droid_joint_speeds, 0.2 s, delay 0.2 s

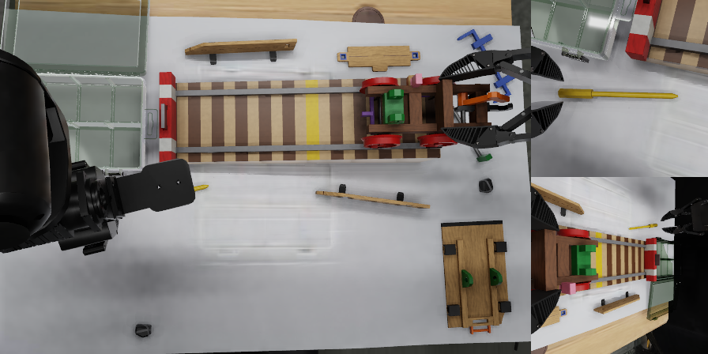R joints -52 -75 67 -88 -43 -8 70, 421 -282 148, 0 79 -61, 100 0 0, 60. L joints -92 41 -105 -121 103 79 25, 298 156 49, 2 4 -100, -98 -22 -2, 22. Camera 295 -1 699, 7 -10 -99, -1 -100 9

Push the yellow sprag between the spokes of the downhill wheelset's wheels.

[0.00, 0.00, 0.00, 0.00, 0.00, 0.00, 0.00, 0.79, -0.34, -0.09, -0.49, -0.02, -0.02, -0.39, -0.13, 0.76]
